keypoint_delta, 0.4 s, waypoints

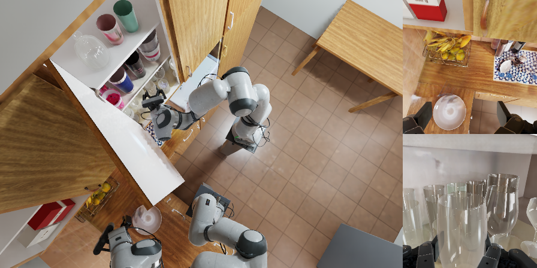R -302 1088 483, -30 21 93, 95 0 30, 57. L -404 1005 -276, -45 87 22, 47 1 88, 89. Camera 1785, 0 98 18, 100 0 0

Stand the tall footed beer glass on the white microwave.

R565498436538498513462498488
